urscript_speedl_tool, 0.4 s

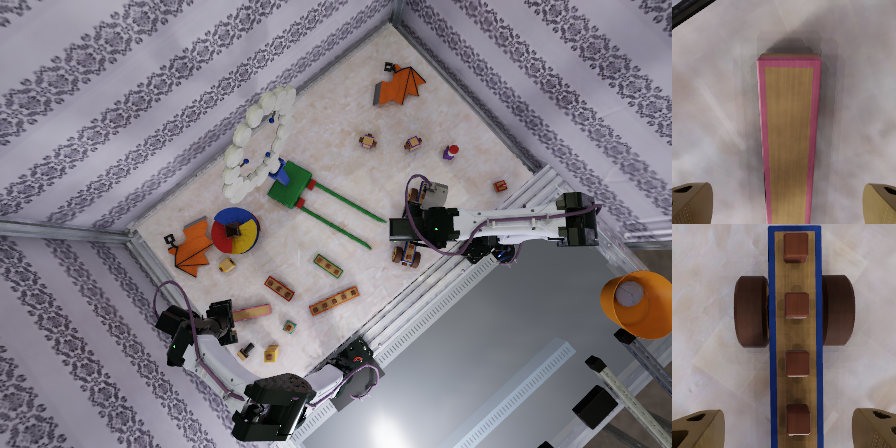R 239 851 129, 13 91 39, 96 -1 -28, 55. L -319 890 -185, 1 100 -2, -21 2 98, 66. Camera 950, -1 99 11, 100 1 0

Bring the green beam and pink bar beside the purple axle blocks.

speedl(in_tool([0.000, 0.000, -0.003, 0.00, 0.00, 0.00]), a=5) # right
rq_move(107) # right
speedl(in_tool([0.000, 0.000, 0.000, 0.00, 0.00, 0.00]), a=5) # left
rq_move(81) # left
